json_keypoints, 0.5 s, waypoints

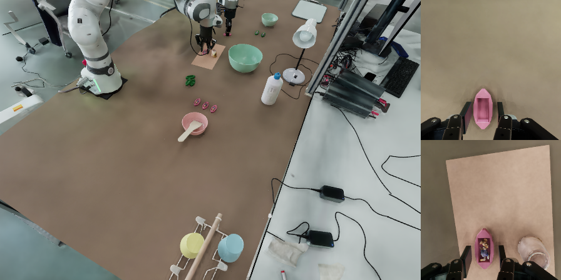R 300 14 19, 0 0 -100, 100 3 0, 40. L 333 287 17, 0 0 -100, -47 88 0, 37. Camera 861 -1142 883, -21 53 -82, 89 45 6
{"right": {"points": [301.0, 14.1, 139.1, 270.5, 13.0, 19.2, 330.4, 15.1, 18.9]}, "left": {"points": [332.8, 286.8, 137.3, 319.5, 312.2, 17.3, 346.5, 262.0, 17.2]}}

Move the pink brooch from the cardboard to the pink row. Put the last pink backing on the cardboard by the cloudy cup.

{"right": {"points": [300.8, 14.2, 139.1, 290.3, 13.8, 19.1, 310.3, 14.5, 19.0]}, "left": {"points": [334.1, 286.3, 135.3, 328.8, 295.1, 15.3, 338.2, 277.4, 15.2]}}
